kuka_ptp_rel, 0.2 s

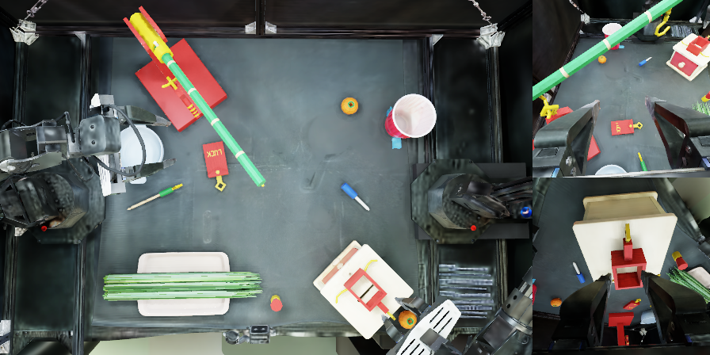R joints 61 -10 24 -16 78 -68, -221 -271 183, 17 23 -96, -69 72 5, 35. L joints 24 -42 35 -22 38 26, 94 155 342, 13 -86 -50, -99 -14 -1, 56. Camera -6 4 1005, 6 -2 -100, 0 -100 2

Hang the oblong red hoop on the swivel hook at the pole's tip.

R: PTP_REL {A1 1.32, A2 1.15, A3 -0.90, A4 -0.32, A5 0.95, A6 0.44}
R: GRIP(34.1)
L: GRIP(56.3)
